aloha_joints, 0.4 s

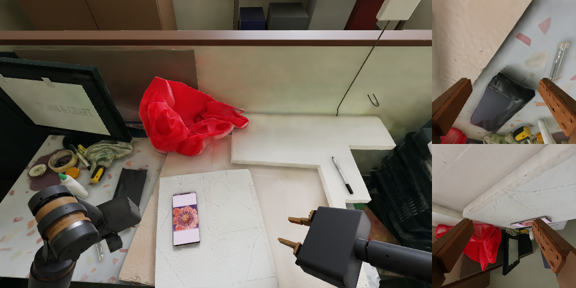R joints 122 -104 57 132 8 -101 -20, 409 -161 128, 40 58 -71, -82 57 1, 50. L joints -123 -100 146 -133 16 142 109, 423 268 82, 12 6 -99, -45 89 0, 57. Base. Camera 271 -1 646, 61 2 -79, 1 -100 -3
[-2.144, -1.751, 2.552, -2.324, 0.275, 2.478, 1.907, 0.79, 2.133, -1.815, 0.996, 2.312, 0.135, -1.769, -0.345, 0.70, 0.000, 0.000, 0.000]

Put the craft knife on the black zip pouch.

[-2.051, -1.598, 2.478, -2.485, 0.288, 2.449, 1.950, 0.69, 2.133, -1.815, 0.996, 2.312, 0.135, -1.769, -0.345, 0.69, 0.000, 0.000, 0.000]
